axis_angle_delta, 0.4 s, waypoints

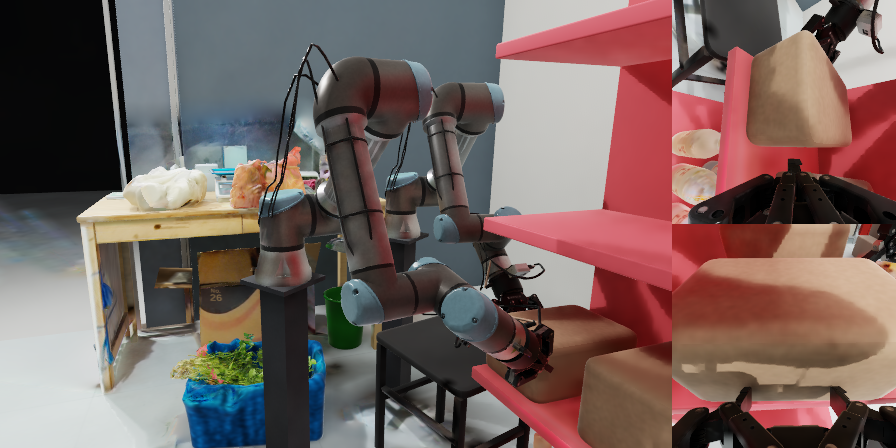R -551 0 49, -56 41 -72, 59 81 0, 87. L -641 254 114, -26 -78 -56, -34 -47 81, 0. Camera -785 1114 557, 59 -78 -21, -79 -61 0

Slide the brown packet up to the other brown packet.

right position: -1.5 1.3 0.4; rotation: 0.60 0.55 0.57 1.2; gripper: 8.8
left position: 0.8 3.0 0.8; rotation: -0.65 0.74 -0.19 4.8; gripper: 0.0
